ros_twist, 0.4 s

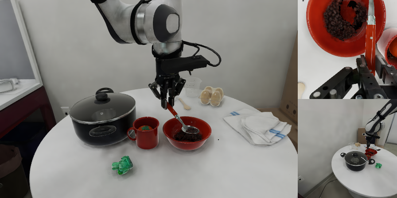R 669 -103 130, -3 0 -100, -81 58 2, 16. Camera 133 -361 429, 77 48 -42, 50 -86 -6

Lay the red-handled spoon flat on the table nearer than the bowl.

twist: {linear: {x: -0.137, y: -0.041, z: -0.048}, angular: {x: -0.14, y: 0.11, z: 0.00}}
gripper: {position: 0.000}
